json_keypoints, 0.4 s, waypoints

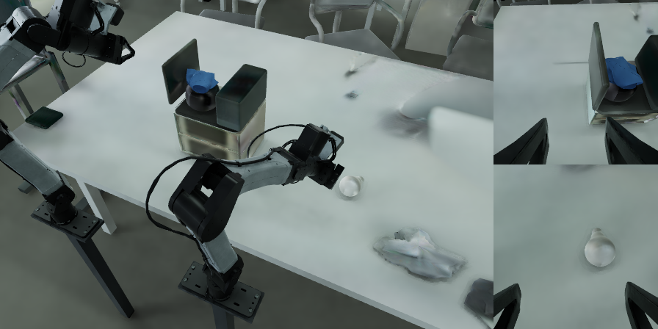R 383 -392 172, 75 -24 -62, -32 -95 -2, 90. L 310 170 424, 82 -1 -58, -2 -100 0, 49. Camera -319 -480 906, 61 29 -74, 42 -91 0
{"right": {"points": [293.9, -363.3, 246.3, 400.8, -339.4, 172.7, 366.0, -443.9, 170.6]}, "left": {"points": [211.8, 171.4, 493.5, 309.4, 135.1, 424.5, 310.5, 204.3, 424.4]}}

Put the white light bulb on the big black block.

{"right": {"points": [334.7, -422.9, 169.2, 445.5, -408.8, 99.0, 404.0, -510.4, 98.9]}, "left": {"points": [211.6, 171.5, 493.5, 309.3, 135.0, 424.6, 310.5, 204.7, 424.6]}}
